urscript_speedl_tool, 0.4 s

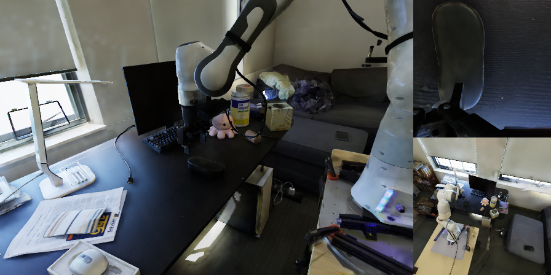R -57 362 664, -1 100 1, -58 0 -82, 88. Camera 504, -2 44 90, 100 5 0

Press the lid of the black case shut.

speedl(in_tool([0.000, 0.000, 0.003, 0.00, 0.00, 0.00]), a=5)
rq_move(0)
